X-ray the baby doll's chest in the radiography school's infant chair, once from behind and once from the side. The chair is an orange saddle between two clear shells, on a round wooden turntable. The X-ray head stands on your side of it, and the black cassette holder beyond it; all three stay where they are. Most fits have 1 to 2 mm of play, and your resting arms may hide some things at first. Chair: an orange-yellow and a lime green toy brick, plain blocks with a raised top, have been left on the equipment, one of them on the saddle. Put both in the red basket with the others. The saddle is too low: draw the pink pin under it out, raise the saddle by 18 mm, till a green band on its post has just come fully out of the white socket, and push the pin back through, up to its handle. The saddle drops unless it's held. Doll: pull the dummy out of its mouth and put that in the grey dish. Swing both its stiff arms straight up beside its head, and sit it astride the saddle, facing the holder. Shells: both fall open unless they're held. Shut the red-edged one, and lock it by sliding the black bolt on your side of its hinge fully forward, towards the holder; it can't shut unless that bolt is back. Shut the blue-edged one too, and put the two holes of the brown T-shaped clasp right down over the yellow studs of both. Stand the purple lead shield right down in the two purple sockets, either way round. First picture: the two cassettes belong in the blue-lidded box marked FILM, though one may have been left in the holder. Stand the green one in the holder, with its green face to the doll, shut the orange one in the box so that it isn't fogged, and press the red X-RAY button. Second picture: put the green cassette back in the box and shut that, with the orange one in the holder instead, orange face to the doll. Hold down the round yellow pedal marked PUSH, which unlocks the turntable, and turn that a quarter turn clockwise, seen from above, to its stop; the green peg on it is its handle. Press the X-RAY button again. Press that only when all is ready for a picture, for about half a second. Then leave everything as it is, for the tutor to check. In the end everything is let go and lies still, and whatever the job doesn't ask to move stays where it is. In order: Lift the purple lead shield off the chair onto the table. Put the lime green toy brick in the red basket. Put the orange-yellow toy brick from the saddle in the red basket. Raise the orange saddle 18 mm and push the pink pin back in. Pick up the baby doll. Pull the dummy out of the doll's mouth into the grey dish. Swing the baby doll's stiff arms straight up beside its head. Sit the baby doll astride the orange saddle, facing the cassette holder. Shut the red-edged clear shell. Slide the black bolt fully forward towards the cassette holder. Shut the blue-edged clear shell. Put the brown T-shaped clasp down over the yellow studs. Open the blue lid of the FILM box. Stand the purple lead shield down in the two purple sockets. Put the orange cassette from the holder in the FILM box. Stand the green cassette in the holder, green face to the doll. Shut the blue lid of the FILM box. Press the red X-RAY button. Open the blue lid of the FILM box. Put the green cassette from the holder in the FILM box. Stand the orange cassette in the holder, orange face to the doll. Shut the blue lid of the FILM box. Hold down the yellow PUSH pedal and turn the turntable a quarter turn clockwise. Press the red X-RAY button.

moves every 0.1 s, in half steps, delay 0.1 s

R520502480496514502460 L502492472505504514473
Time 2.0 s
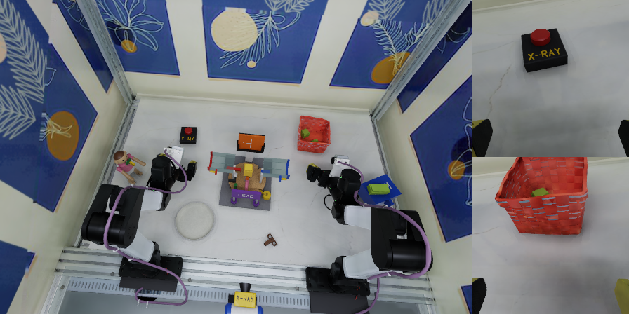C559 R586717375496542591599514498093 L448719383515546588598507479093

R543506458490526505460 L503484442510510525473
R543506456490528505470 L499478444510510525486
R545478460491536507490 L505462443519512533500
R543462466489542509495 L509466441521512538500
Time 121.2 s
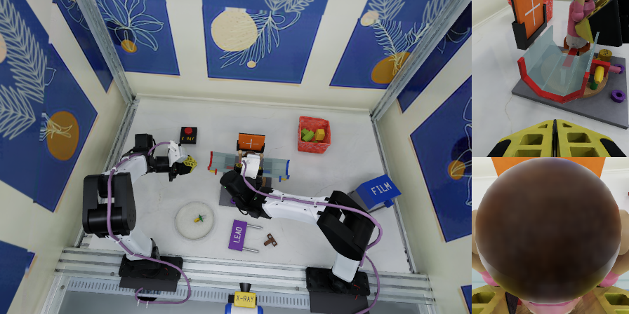C559 R513706368510542590599503487045 L467704367591534523524500403000

R500500498498500498514 L505524488498512502500
R500500498498498496507 L510550477498524502500
R500500496 L509570493494534504500
R498500494496496496500 L510576505490538503500
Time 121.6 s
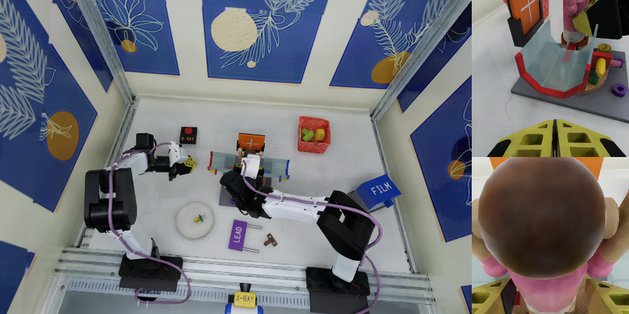C559 R513706368511541590599502487049 L467707368592535518519503402000

R503494466493496491500 L529562516498532502500
R509488437491496485500 L547550510504524502500
R509486435491498485500 L548532494504518502500
R498468422496498494500 L556532499504512500500
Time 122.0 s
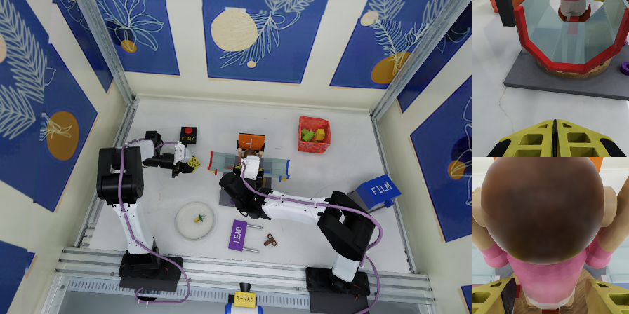C559 R513707367511542590599501487049 L469716373593536507507504400000

R490446431505500508500 L561536507504504500500
R470444448514494503500 L570520496492502501500
R453450470519486492500 L574506476478500500500
R455474486523480484500 L553466480478498502500
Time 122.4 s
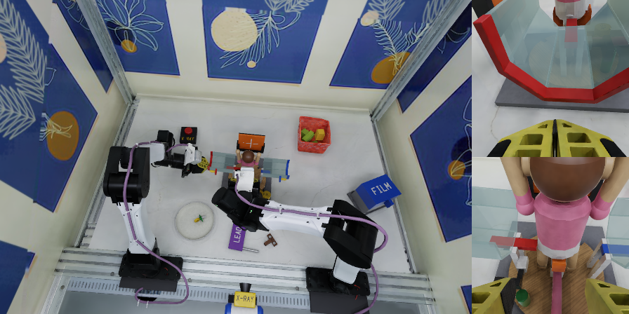C559 R508706354507545589600495494050 L479719373593536503500508400000

R453494494524476480500 L531436485484496503500
R469504494519482482500 L513434493492496503500
R473520490518480478500 L525424490494498500500
R469520491520478480500 L539420487492500501500
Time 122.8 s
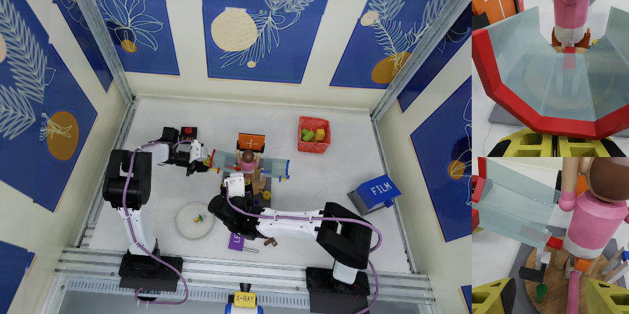C559 R503707352500538592599488505050 L483714372593536502501503400000

R475514492519482484500 L537432485492500501500
R473518490517482487460 L545432488496500500500
R473512492517482489460 L549440490498500500500
R477512492515484491470 L548446494
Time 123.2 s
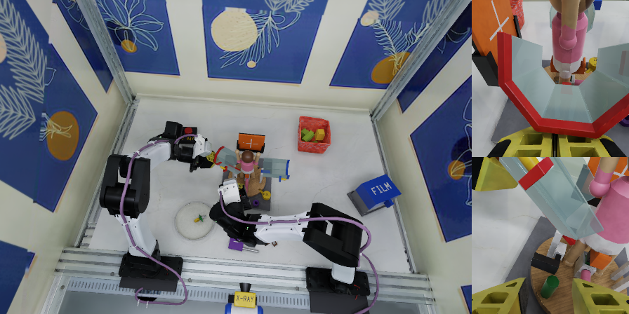C559 R499713351495534594596476514030 L487706372593536502501502400000

R484514499513486493490 L550450496
R489510507512490497500 L546456498
R491508511510492501500 L544458498
R493504511508494503500 L536464499
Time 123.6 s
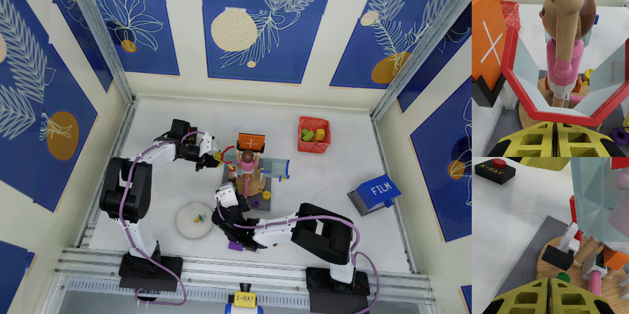C559 R497717351490529595593468519000 L494701370593537500501499400000

R495502508506494503500 L532468499504498500500
R497500512504494502500 L530470498
R499502514502494502500 L530470498
R501504514 L528470496
